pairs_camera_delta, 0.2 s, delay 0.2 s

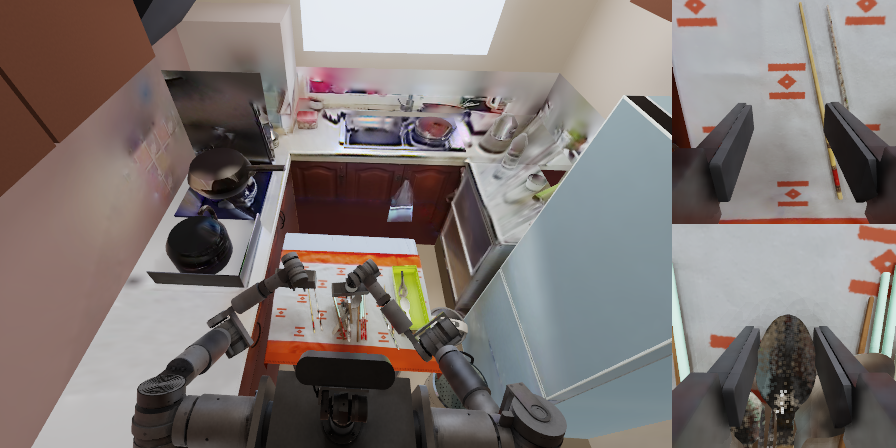R 55 306 1371, -3 37 93, 100 -6 5, 27. L -152 268 1291, 1 51 86, 100 5 -3, 36. Camera 1261, 0 -66 -75

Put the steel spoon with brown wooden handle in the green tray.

R: position x=-1 y=-17 z=-17 rotation rx=+0.1 ry=-0.1 rz=+0.2 grip=-27 | L: position x=+0 y=+0 z=+0 grip=-1
